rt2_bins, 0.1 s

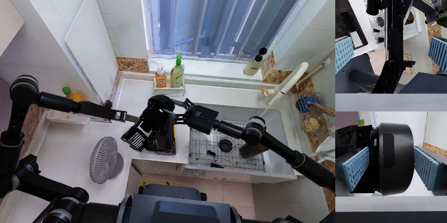R 445 71 402, 40 89 -21, 90 -42 -9, 54. L 352 215 431, 15 -74 -66, -25 -67 70, 84. Camera 73 53 1082, 45 3 -89, 9 -100 1

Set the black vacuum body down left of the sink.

0 128 128 128 128 128 128 217 128 127 127 128 128 128 0
